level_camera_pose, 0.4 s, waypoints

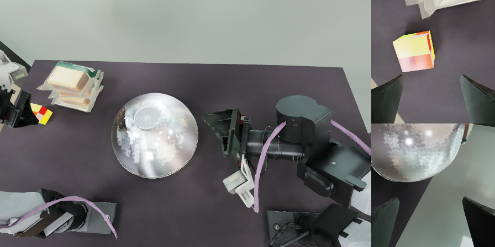R 58 411 164, -88 43 21, -42 -90 11, 87. L -498 472 237, 14 91 40, 90 5 -43, 77. Camera 555, -2 92 39, 100 3 0
R515603291412543521458410511087 L376618309514591540590505457077

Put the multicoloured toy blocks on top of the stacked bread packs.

L371617312512591540596499473076
